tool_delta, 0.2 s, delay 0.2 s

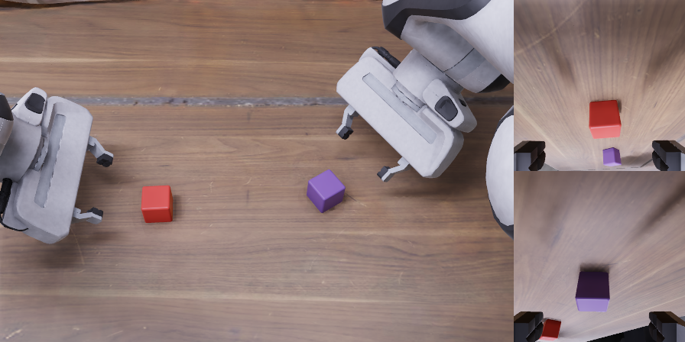R 159 714 518, -58 71 -40, 57 1 -82, 78. L -221 710 456, 72 69 1, 3 -4 100, 78. Camera 795, 0 83 56, 100 0 0

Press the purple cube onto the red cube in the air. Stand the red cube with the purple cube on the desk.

R508494511502493505500 L509507516495496490500
